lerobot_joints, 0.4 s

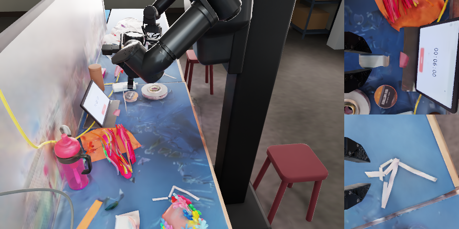R joints 30 -78 7 -86 77 -45 17, 176 -545 57, 2 -1 -100, 34 94 0, 40. L joints -56 16 -89 -104 133 3 82, 311 -103 178, 12 -13 -98, -3 -99 13, 31. Camera 228 1046 815, -9 -81 -58, -99 10 0
{"right_j1.pos": 29.5, "right_j2.pos": -77.7, "right_j3.pos": 6.8, "right_j4.pos": -86.3, "right_j5.pos": 76.7, "right_j6.pos": -44.8, "right_j7.pos": 17.5, "right_grip.pos": 39, "left_j1.pos": -56.4, "left_j2.pos": 16.2, "left_j3.pos": -89.1, "left_j4.pos": -103.5, "left_j5.pos": 133.0, "left_j6.pos": 2.6, "left_j7.pos": 81.5, "left_grip.pos": 31}

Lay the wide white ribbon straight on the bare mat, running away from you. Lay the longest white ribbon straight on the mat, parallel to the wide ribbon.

{"right_j1.pos": 26.8, "right_j2.pos": -76.8, "right_j3.pos": 8.6, "right_j4.pos": -85.8, "right_j5.pos": 79.1, "right_j6.pos": -46.3, "right_j7.pos": 16.7, "right_grip.pos": 43, "left_j1.pos": -60.1, "left_j2.pos": 14.3, "left_j3.pos": -94.3, "left_j4.pos": -101.8, "left_j5.pos": 135.9, "left_j6.pos": 0.4, "left_j7.pos": 78.2, "left_grip.pos": 25}
